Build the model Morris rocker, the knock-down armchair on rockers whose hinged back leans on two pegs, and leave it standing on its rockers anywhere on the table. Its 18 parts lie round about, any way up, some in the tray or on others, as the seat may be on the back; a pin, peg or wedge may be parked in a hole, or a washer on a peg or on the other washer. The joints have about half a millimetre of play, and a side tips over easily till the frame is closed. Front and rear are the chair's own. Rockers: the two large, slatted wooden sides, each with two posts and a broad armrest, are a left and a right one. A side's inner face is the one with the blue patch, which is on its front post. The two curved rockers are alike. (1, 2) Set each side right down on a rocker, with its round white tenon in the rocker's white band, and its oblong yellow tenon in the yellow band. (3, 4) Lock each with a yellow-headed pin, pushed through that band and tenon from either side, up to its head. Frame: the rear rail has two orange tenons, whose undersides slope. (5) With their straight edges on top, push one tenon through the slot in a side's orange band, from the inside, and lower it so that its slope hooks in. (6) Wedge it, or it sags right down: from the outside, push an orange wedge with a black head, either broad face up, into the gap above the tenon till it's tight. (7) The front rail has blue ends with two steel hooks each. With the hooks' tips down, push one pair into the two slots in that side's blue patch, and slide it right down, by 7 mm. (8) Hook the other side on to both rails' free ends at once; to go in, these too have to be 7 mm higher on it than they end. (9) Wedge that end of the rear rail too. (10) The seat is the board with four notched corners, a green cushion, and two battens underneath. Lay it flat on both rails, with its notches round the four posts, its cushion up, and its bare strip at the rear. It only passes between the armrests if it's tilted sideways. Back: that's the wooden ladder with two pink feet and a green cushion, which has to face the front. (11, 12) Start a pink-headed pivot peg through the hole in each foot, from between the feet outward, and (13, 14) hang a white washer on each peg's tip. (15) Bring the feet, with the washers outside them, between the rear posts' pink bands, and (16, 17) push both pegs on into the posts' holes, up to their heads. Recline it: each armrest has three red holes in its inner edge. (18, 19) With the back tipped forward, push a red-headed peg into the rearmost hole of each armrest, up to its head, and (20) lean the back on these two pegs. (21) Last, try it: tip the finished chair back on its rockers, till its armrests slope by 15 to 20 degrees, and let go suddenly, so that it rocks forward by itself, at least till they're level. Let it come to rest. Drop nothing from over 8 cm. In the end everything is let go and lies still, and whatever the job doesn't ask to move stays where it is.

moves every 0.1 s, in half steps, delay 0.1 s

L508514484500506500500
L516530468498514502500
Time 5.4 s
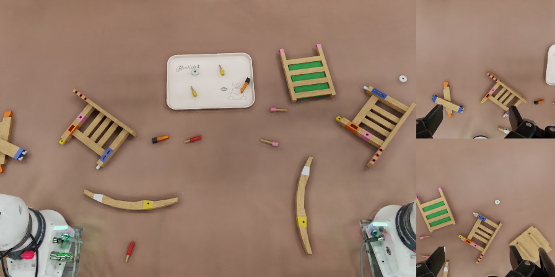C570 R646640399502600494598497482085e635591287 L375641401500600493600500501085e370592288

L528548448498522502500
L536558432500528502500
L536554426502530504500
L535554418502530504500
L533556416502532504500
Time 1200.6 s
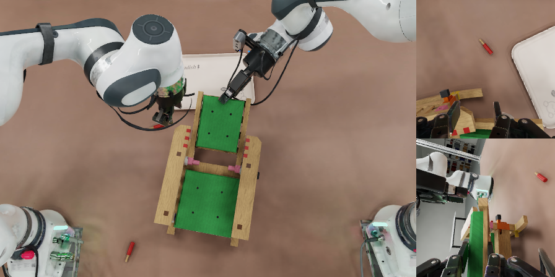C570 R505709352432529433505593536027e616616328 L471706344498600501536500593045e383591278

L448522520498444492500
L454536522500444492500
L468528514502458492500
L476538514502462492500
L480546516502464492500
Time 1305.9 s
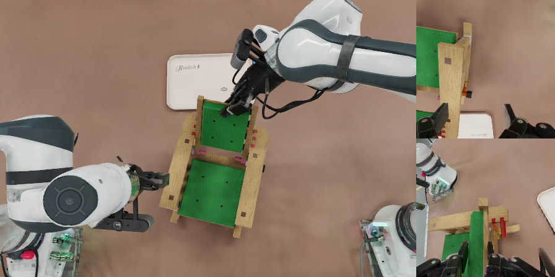C570 R507688337440576474519544588027e620590272 L458697296508593535401504511073e342595253

R472534522462496514490 L544526454508510504500
R472532516466496512490 L546524460508508504500
R470530510470496512490 L538520468506506502500
R472530508472496512490 L532520474
R472530508472496512490 L528518478502502500500
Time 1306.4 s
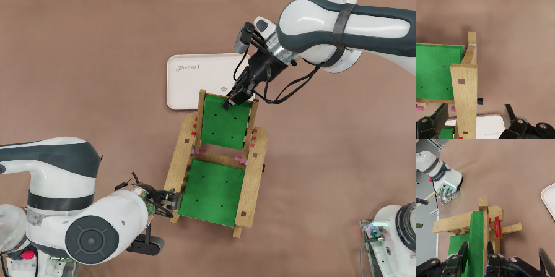C570 R507690342439571466517554582027e619591283 L465701289508592539402500519073e350593255

R472532506472498512490 L524514482
R472532506474498512490 L522512486502500500500
R470530502476498510490 L516510488
R470530502476498510490 L510508492
R470532504476498510490 L506506494
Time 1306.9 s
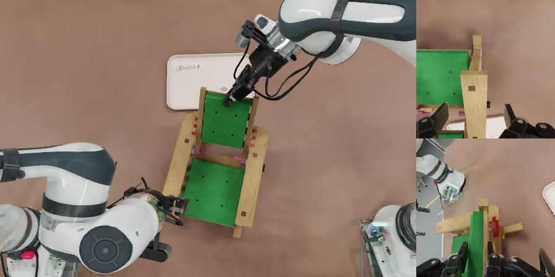C570 R508692344438568461516560579027e618593288 L469703287508592540402499522073e355591256

R472534506474498510490 L502504496
R472532504474498510490
R472530500478498510490
R470528496480498510490 L500502496
R470526494482498508490 L498502496
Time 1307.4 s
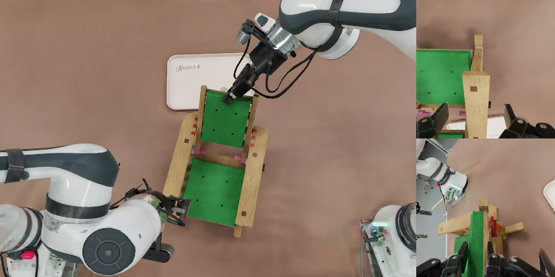C570 R508693346437565458516564576027e618594292 L469703287508591540402500520073e356591256

R470524492484498508490
R470524490484498508490
R472524490484498508490
R476526490486498506490
R484526490488500502490
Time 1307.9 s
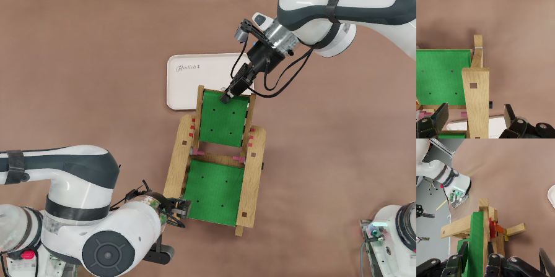C570 R505693347435562456513566574027e617595295 L469703287508591540402500520073e356591256

R492524484490500500490
R498520482494498498490
R502518478
R506516478
R506516476
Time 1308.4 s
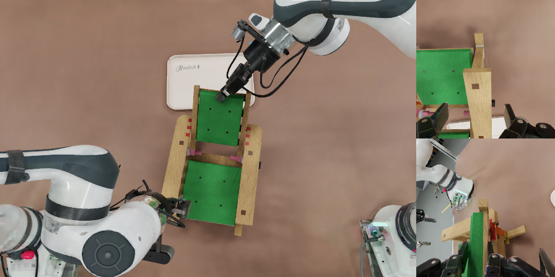C570 R503694348434559454512569572027e616596299 L469703287508591540402500520073e356591256

R506516476
R506516478
R506516478
R506516478
R506516478
R506516478
R506514478
R506514480
R504512482
R504510486498498498490
R502508488
R502506492
R502502494500500498490
R500500496
R500500498
R500498500
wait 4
R502500500500500500490
R502502502
R502504506498500500490
R502506510
R504508514494500500490
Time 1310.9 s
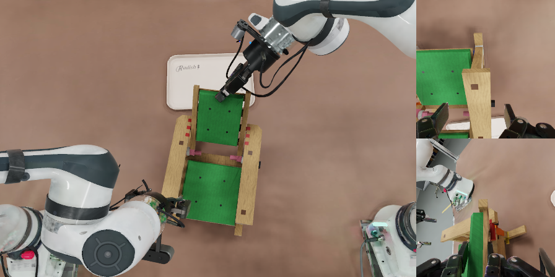C570 R503694348433559454511569571027e616597300 L469703287508591540402500520073e356591257

R506512516492500500490
R508514520492500500490
R510516520490500500490
R510512516492500500490
R510512514492498500490
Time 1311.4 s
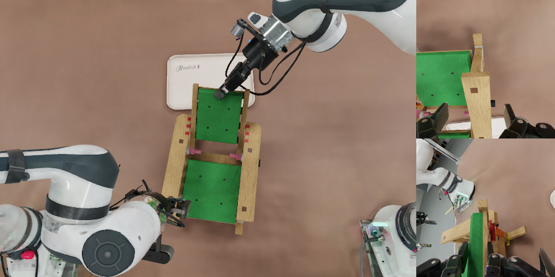C570 R503696351432556452511572569027e616599303 L469703287508591540402500520073e356591257

R510512514494498498490
R512510512494498498490
R512510512494498498490
R514510512494498498490
R514510510494498498490
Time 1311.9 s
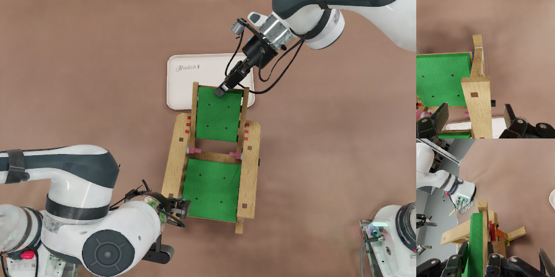C570 R503697353432554451510574566027e615600307 L469703287508591540402500520073e356591257

R514508508
R514506504
R514504502
R514502500
R514502500
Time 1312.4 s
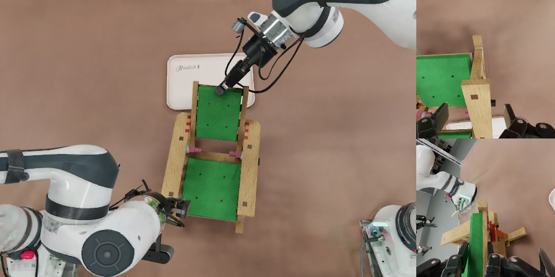C570 R503698354431552450510575565027e615601309 L469703287508591540402500520073e356591256

R514502500
R514502500
R514502500
R512502502
R510502502
R508502502
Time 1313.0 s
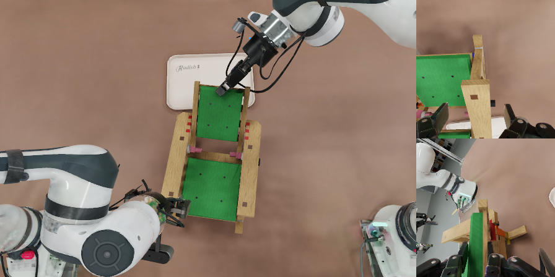C570 R504698354432553448510576564027e615602309 L469703287508591540402500520073e356591256

R504500502
hold
hold
hold
R500500500502500500529
R500500500502500500529
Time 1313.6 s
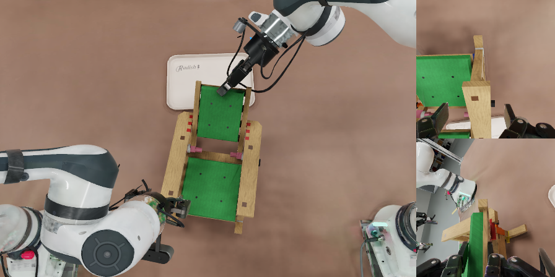C570 R504698354433553448510576564027e616601309 L469703287508591540402500520073e356591256

R500500500502500500529
R500500500502500500522
R500498500502500500511
R498498500
R498498500
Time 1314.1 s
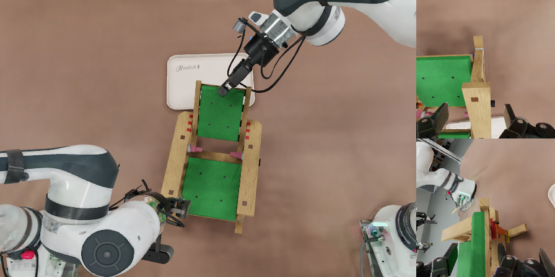C570 R504698354433553448510576564055e616601309 L469703287508591540402500520073e356591256

hold
R500500502
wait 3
R502498504
R504496506
R508494508
R512492510
R520486514
R526482518
R536474522
R546468526
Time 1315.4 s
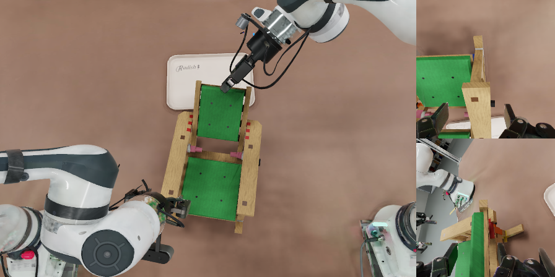C570 R507696357433554450511574566055e617601308 L469703287508591540402500520073e356591256

R564470528496496502500
R576474528494496502500
R588486527492492502500
R594498523490490502500
R578502515492490504500
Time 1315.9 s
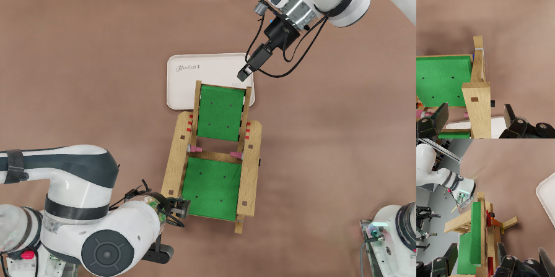C570 R521692363434554447511576564055e621600308 L469703287508591540402500520073e356591256

R576508512492488506500
R578514511492486506500
R568516508492488506500
R572522506490488508500
R574528502490486508500
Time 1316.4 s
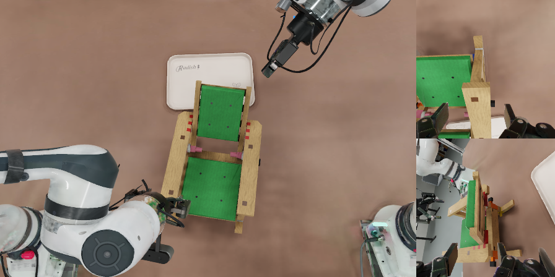C570 R536694365437552442509579561055e625600310 L469703287508591540402500520073e356591256

R564530500490486508500
R568534496490486510500
R570538490490486510500
R562536488490488510500
R560536488490490510500
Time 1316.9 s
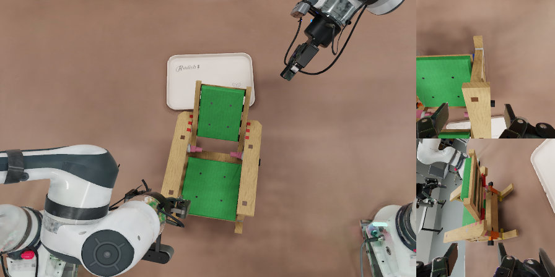C570 R551699364441549436505581558055e628602313 L469703287508591540402500520073e356591256

R552532486492490508500
R548530484492490508500
R540526484494492508500
R528522484494492510500
R524520484496494510500
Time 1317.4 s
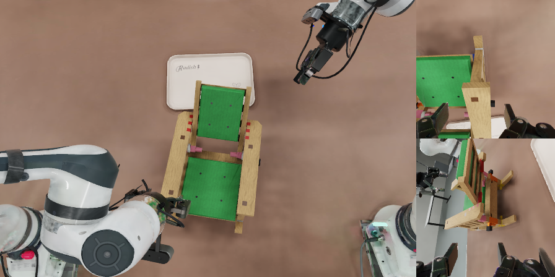C570 R559703363443547433503583555055e630603315 L469703287508591540402500520073e356591256

R520518484496494508500
R520518486496494508500
R520516486494494508500
R520516486494494508500
R520518486494494510500
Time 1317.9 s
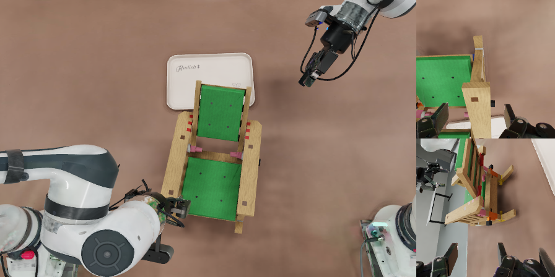C570 R563704361444546431502584555055e631604316 L469703287508591540402500520073e356591256

R514516488496496510500
R510514490496496510500
R506510490496496508500
R504510490498496508500
R502508490498496508500
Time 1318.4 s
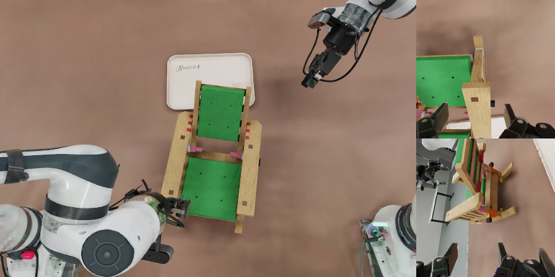C570 R565705361444545431501584554055e631604317 L469703287508591540402500520073e356591256

R502508490498496508500
R502508492496498506500
R500508494
R498504498
R496500500
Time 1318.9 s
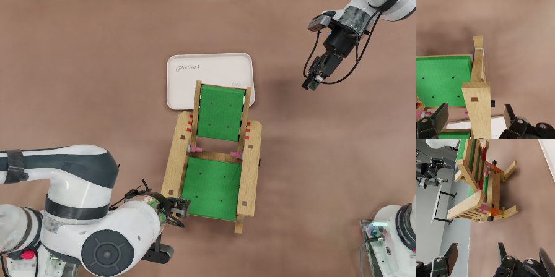C570 R565707360444543429498585553055e631605318 L469703287508591540402500520073e356591256

R494496502
R494494502
R494494502
R494494502
R494494502
R494494502
R496494504
R496494504
R498494504
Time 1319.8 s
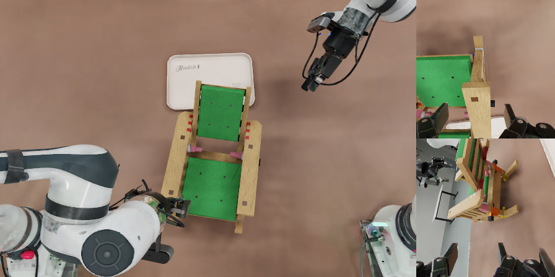C570 R565707360444542429497585553055e631605319 L469703287508591540402500520073e356591256

R498496502
R498496502
hold
hold
hold
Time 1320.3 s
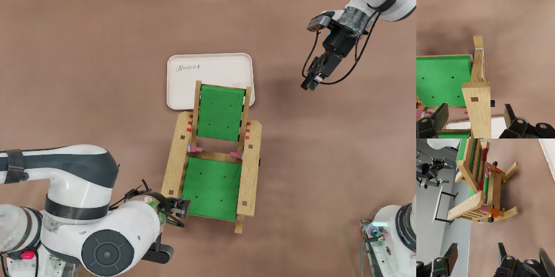C570 R565706360444543429497585553055e631605318 L469703287508591540402500520073e356591256

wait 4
L504502510
L506504516500498500500
L508506522500496500500
L510506522
L512508522500496500500
L514510520
L516512520
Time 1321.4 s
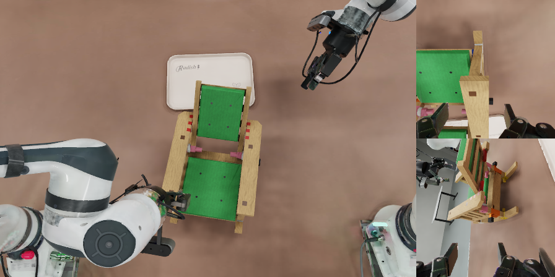C570 R565706360444542429498585553055e631605318 L469703290507591540401501516073e356591256

L516512518502498502500
L516510514
L516508508
L518506504
L518506504
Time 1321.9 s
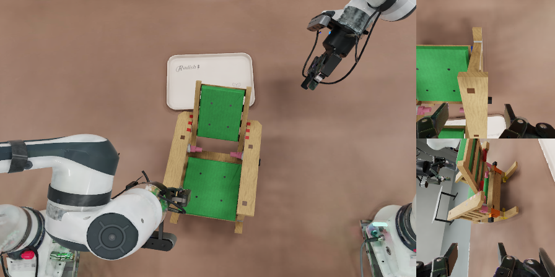C570 R565706360444542429498585553055e631605318 L469704292507592540401500515073e358591257

L516506504
L514506502
L510506502
L506504500
hold
